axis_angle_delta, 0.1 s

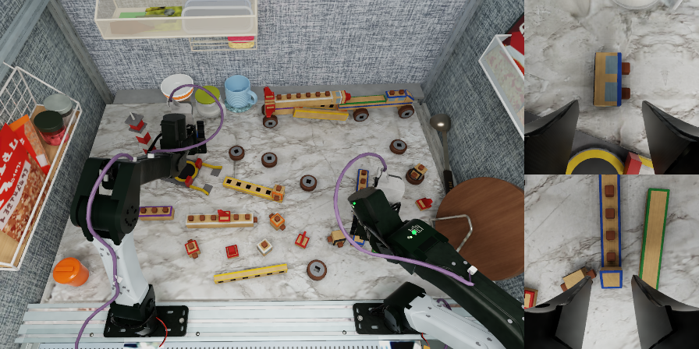R 210 -248 106, 68 -17 -71, -26 -97 -1, 43. L 527 244 57, 87 0 -50, 0 -100 0, 65. Camera -117 3 859, 54 1 -84, -1 -100 -2

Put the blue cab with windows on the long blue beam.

left position: 0.6 -0.1 -1.6; rotation: 0.34 -0.06 -0.94 0.7; gripper: 6.5
